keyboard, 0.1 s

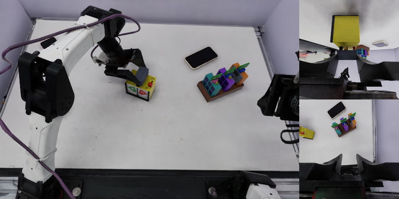R 339 445 215, 6 70 71, 100 -1 -8, 52. L -21 587 390, 45 87 -19, 39 0 92, 62. Camera 698, 3 90 44, 100 -3 0

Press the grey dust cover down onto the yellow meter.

R> x1 L> a1 f2 x41
